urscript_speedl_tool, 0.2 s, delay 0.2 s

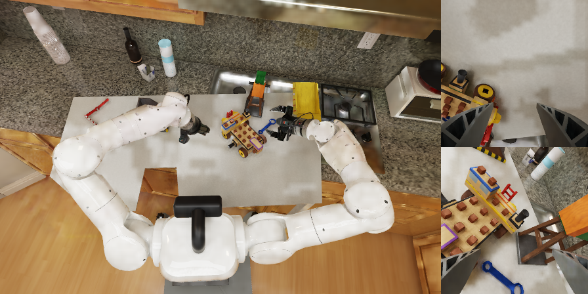R 241 910 637, -59 56 58, 24 -57 79, 82. L -70 924 592, 23 92 32, -92 10 39, 49. Camera 1085, 2 88 48, 100 -2 0

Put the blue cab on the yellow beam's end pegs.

speedl(in_tool([-0.067, 0.037, -0.064, 0.25, -0.10, -0.54]), a=5) # right
rq_move(12) # right
speedl(in_tool([-0.065, -0.068, 0.072, 0.10, -0.07, 0.57]), a=5) # left
rq_move(112) # left
